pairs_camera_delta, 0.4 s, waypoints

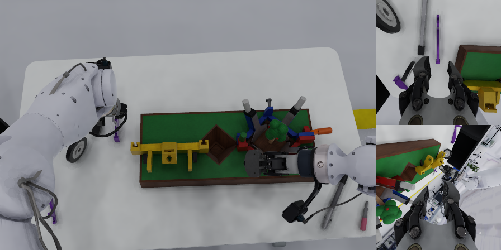R 144 85 831, -83 7 55, -55 -5 -83, 30. L -204 -26 1011, -1 19 98, 100 -8 3, 39. Camera 1019, 0 -39 -92

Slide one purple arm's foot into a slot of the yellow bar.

R: grip=+1 | L: position x=-3 y=+10 z=+40 rotation rx=+0.0 ry=-0.2 rz=+0.7 grip=+1
